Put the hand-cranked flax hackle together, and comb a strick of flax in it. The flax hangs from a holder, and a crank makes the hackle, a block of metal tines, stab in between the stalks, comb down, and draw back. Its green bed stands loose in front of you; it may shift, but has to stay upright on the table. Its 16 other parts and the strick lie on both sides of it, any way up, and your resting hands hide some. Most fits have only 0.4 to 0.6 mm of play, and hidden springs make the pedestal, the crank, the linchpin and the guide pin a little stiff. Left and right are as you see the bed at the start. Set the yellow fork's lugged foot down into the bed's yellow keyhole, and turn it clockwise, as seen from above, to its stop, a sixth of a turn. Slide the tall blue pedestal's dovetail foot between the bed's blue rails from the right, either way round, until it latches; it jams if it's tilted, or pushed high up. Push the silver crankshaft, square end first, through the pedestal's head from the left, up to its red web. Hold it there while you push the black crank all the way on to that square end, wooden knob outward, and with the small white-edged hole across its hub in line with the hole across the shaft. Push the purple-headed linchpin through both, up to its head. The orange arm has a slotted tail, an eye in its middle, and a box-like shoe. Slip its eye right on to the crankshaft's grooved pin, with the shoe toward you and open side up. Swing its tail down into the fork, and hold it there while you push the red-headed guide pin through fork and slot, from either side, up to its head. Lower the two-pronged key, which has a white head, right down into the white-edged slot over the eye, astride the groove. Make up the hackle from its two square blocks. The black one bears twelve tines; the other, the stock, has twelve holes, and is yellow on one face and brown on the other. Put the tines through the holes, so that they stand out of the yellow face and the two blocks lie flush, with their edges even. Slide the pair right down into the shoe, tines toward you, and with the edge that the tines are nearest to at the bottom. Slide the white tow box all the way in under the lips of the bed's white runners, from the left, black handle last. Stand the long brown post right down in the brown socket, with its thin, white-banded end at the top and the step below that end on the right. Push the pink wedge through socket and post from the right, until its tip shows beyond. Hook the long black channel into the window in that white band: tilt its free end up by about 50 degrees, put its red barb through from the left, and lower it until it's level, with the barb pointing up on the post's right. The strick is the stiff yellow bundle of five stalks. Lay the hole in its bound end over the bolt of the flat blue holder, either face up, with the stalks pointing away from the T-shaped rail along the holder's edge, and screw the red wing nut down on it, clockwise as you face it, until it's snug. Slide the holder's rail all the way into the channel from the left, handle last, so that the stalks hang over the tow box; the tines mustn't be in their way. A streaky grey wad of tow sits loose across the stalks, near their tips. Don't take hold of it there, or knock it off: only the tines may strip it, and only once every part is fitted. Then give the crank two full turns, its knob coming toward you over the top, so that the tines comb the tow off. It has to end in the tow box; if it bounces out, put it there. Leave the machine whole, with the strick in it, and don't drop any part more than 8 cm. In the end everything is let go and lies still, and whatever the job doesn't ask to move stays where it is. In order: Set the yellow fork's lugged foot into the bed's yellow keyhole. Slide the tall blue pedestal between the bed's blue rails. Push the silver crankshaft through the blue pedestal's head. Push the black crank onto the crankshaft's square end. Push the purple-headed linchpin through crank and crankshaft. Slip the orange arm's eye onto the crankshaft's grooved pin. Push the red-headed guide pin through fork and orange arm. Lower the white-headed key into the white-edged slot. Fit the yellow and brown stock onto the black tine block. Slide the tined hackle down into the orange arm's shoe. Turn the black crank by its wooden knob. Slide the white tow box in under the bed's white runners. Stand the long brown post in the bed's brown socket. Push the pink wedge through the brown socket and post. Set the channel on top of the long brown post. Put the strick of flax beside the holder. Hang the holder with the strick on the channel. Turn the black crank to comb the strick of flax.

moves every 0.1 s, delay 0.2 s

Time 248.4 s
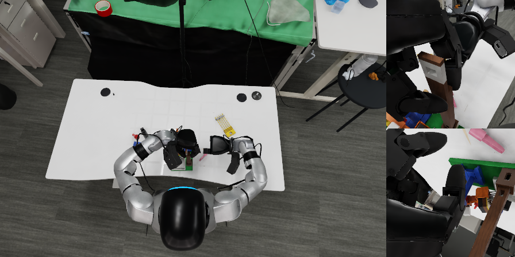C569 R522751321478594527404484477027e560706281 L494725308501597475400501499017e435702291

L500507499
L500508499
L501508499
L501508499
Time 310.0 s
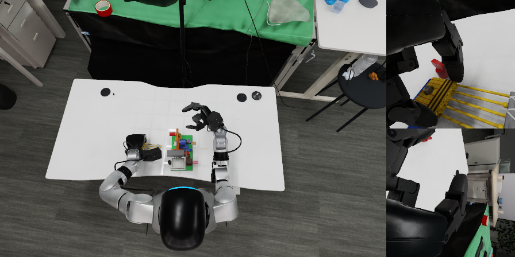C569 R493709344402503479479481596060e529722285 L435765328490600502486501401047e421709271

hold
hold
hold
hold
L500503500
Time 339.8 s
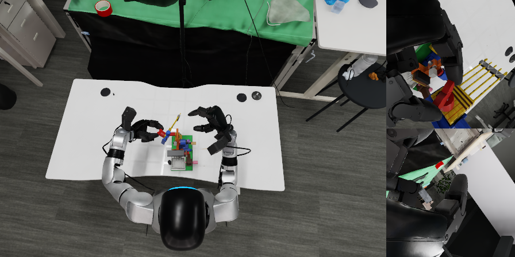C569 R501691332409538518471412537060e537724281 L465715332592487463462448423036e425703283

R503500501 L532467502484501475490
R503500502 L531468501485502477490
R503501502 L526472501488502481490
R503501502 L522475500490502483490
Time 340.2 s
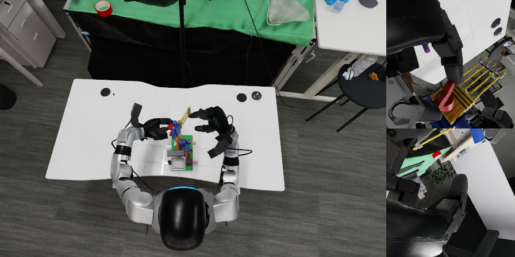C569 R501690331410538521469410531060e538723282 L477704334584454470447448433036e431706287

R502501502 L514484499494502490490
R502501501 L508490498498502494490
R501501501 L504496497
L504497497
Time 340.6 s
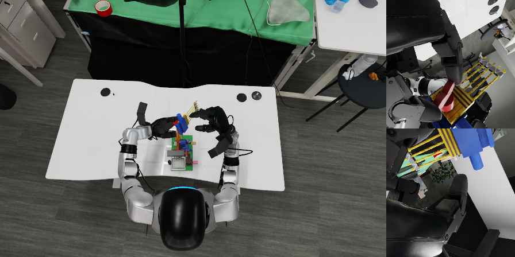C569 R502690332410538522470410532060e538723282 L481699335577441475441449437036e435708288

L505498496
L505498496
L504498497
L503500498
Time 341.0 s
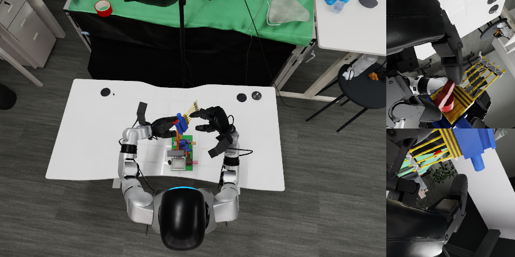C569 R502690332410538522470410532060e538723282 L482698334576440475440450438036e435708288

hold
hold
hold
hold
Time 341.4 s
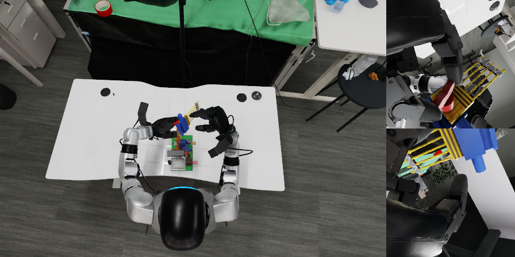C569 R502690332410538522470410532060e538724281 L482698334575440474439451438036e436708288

hold
R495505501497501503500
R490508503495501505500
R488508503495500504500
R489505502498500502500
R490505502
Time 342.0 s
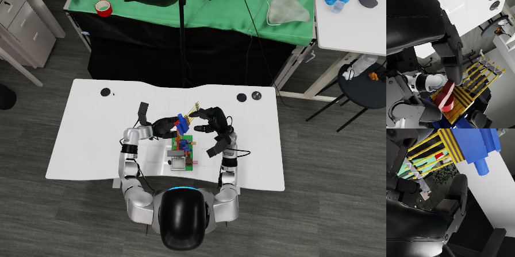C569 R500692333409535522474411537060e536725280 L482698334575440474439451438036e436708288

R490504501499500501500
R493503501
R493502500
R492503501
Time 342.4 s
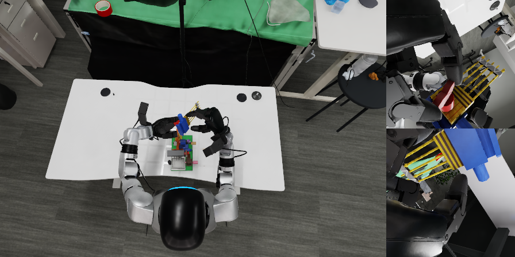C569 R497693334409534522476411538060e534725280 L482698334575440474439451438036e436708288

R490502500
R492502500500499500460
R495499499501499500460
R496499499501499500460
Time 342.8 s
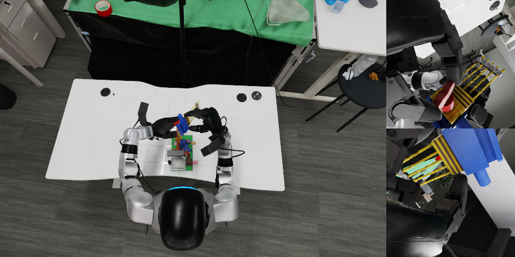C569 R495695334409534522476411539053e533726280 L482698334575440474439451438036e436708288

R497499498501499500460
R497499498501499500460
R497498498501499500460
R497499498
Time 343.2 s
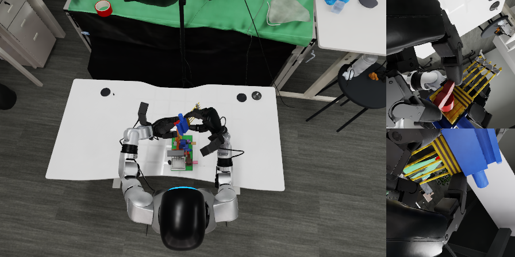C569 R495695334409534522477411539048e533726280 L482698334575440474439451438036e436708288

R497499499
R498499499
R498499499
R498499499
R498499499
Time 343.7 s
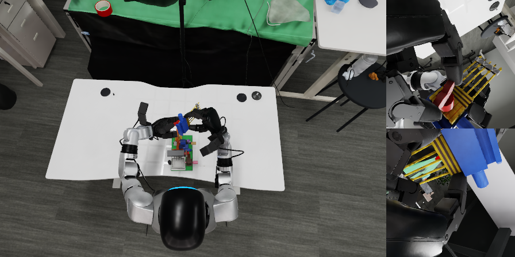C569 R495695334409534522477411539048e533726280 L482698334575440474439451438036e436709288

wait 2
L500500500505498498490
L500500500510495495490
L501499501514493494490
L501499501516492494490
L501499501516492494490
L501499501516492493490
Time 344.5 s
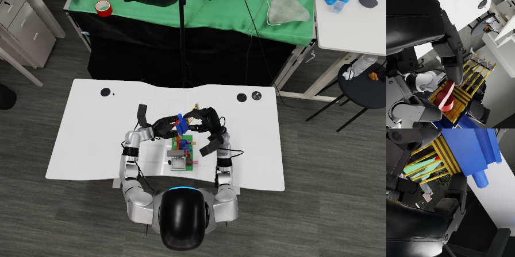C569 R495695334409534522476411539048e533726280 L482698334572437471440464429036e436712286

L502499501516493494490
L502499501516492494490
L502499500516492494490
L502500500516492494490
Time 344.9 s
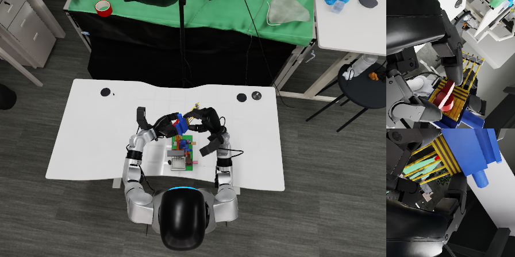C569 R495694334408534522477411539048e533726280 L482697334569436466444483419036e439716284

L502500500516492495490
L502501501516492495490
L502501501516492495490
L502501501516491495490
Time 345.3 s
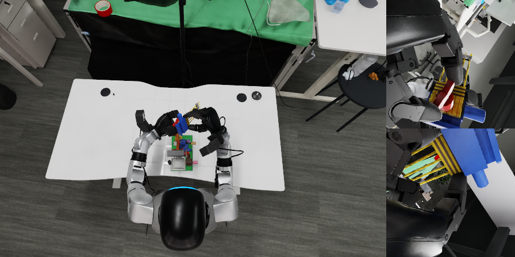C569 R495694334408533522477411538048e533725280 L482697334566436461451503413036e442718283

L502501500511494497490
L502501500506496500490
R501502500 L502500500502498502490
R501502500 L503500500
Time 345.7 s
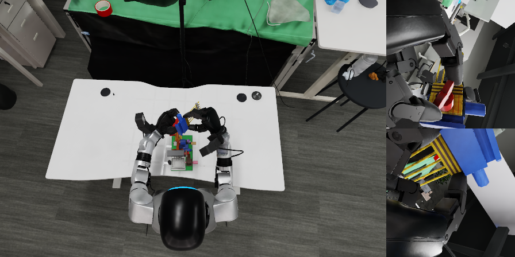C569 R494694334408533522477410538048e533725280 L482697334564437457457517411036e445720283

R501502500 L503500500
R501502500 L503500500
L502500500
hold
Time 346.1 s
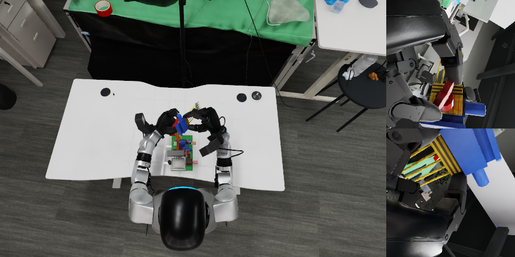C569 R494694334408533522477410538048e532725280 L482697334565437457458517411036e445720283

hold
L502500500501500501522
L502500500500500501522
L502500500500501500518
L501500499500501500512
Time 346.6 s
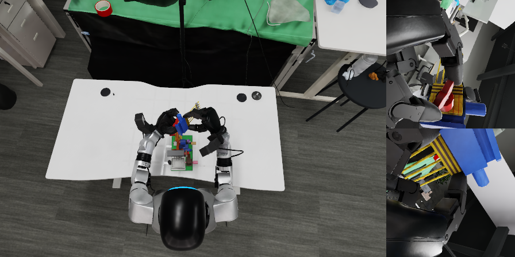C569 R494694334408534522476411538048e532725280 L482697334566438458459518410041e445720283

L500501500500501500508
R502499501 L500502500499501500507
R502499501 L499502500499501500506
R502499501 L499502500499500500505
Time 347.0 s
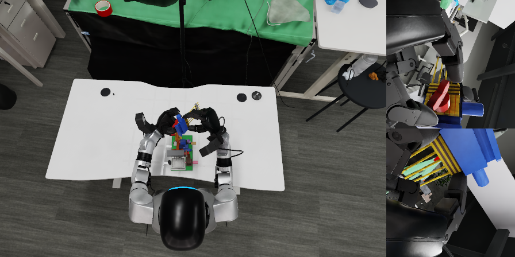C569 R494695334408534521475411539048e532726280 L482697334566438457458518411047e445720283

R501499501 L499501500500500500505
R501499501 L500506501500500500505
L501509501500500500505
L501510502500499500505
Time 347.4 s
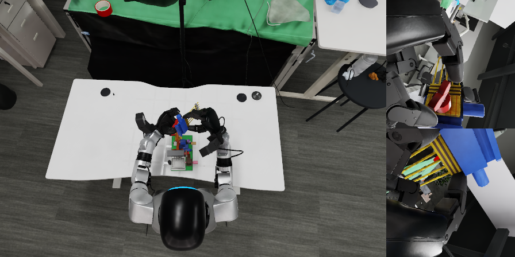C569 R494694334408534521476411538048e532726280 L482697334565438457458518411048e446720283

L502507501501500500505
L502506501501500500505
L502506501501500500505
L501507501501500500505
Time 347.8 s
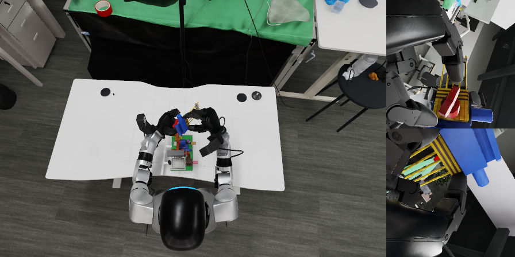C569 R494694334408534521476411539048e532726280 L483701335565438457458517411048e447720283

L501506501501500500505
L501503501500499500505
L501501500500499500505
L501500500501500500505
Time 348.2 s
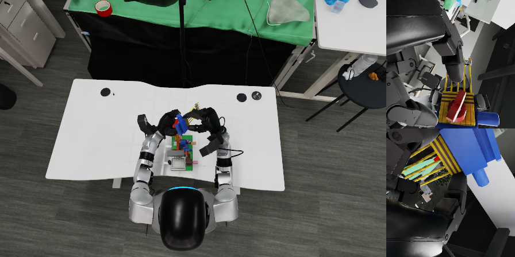C569 R494694334408534521476411539048e532726280 L483703335566438457458517411048e447720284

L501500499501500500505
L501500500500500500505
hold
hold
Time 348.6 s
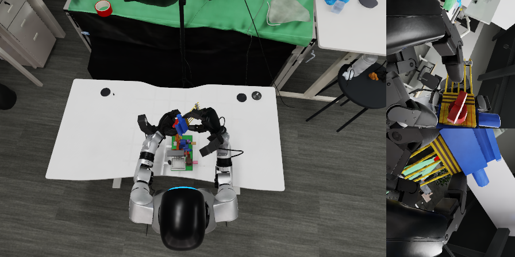C569 R494694334408534521476411539048e532726280 L483703335566438457458517411048e448720284

hold
hold
L487508506501500501484
L474516512502500503484
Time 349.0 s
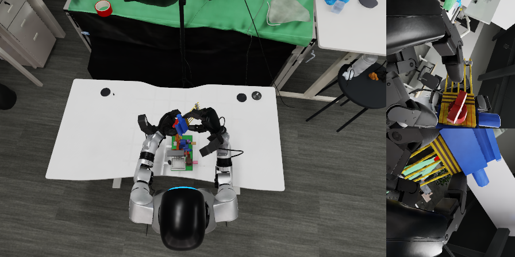C569 R494694334408534521476411539048e532726280 L483703335566438457458517411048e447719285

L466501505509501510487
L464483493516501517493
L468467483521503521500
L474462480522505521500
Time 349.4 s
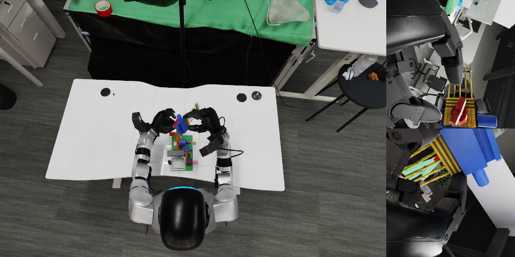C569 R494694334408534521476411539048e533726280 L473703337572451451456521413036e443714287

R500498497491491500490 L482462483521505521500
R499496494483483500490 L489462488522504521500
R499493491477478502490 L503464497522504521500
R498495490474477502490 L512468504522503521500
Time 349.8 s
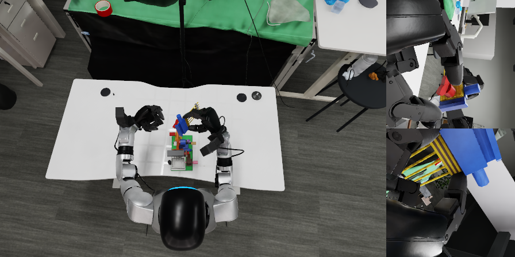C569 R494693333408536511472414543048e533724282 L466689331577488438443530423035e434705288

R498495490474476502490 L519471510521502520500
R498495491474476502490 L520474512521500520500
R498495491474476502490 L518478512518500518500
R499496491473476502490 L515482511515500516500
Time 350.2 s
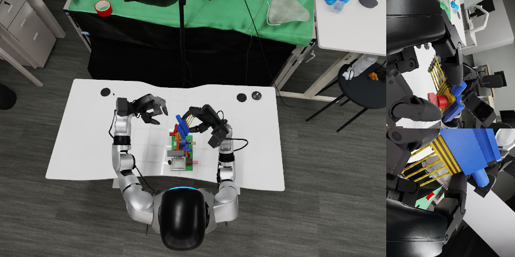C569 R494691330409533475459429557048e535720286 L473677332572526436431534436035e436693294

R499495491474476502490 L506491508507499509500
R499495491474476501490 L500498505502498503500
R500495492476479501490 L497500502
R500496493478481501490 L497498502
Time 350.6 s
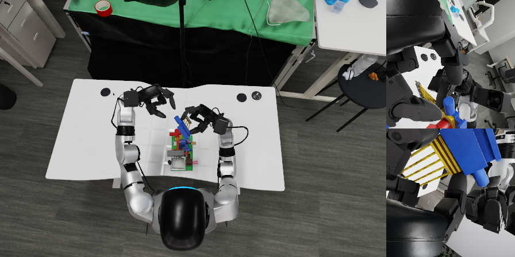C569 R493689327420519443442447562048e535716290 L477673335566544439425531441035e441684298

R500497495486488501490 L497498501
R501498498494494501490 L497498501
R501499499 L498497500
R501498500 L498497501
